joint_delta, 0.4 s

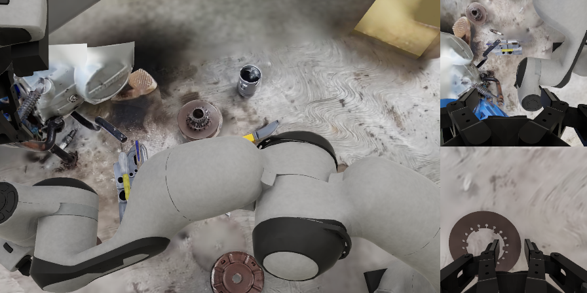R joints 58 63 23 -65 -24 124 -92, 231 414 19, -1 0 -100, 77 64 -1, 36. L joints 0 -43 0 -125 0 82 45, 299 304 521, 0 0 -100, -100 2 0, 85. Camera 0 104 1019, 37 -6 -93, -17 -99 0

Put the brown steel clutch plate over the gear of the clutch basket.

R497492501491500501502464
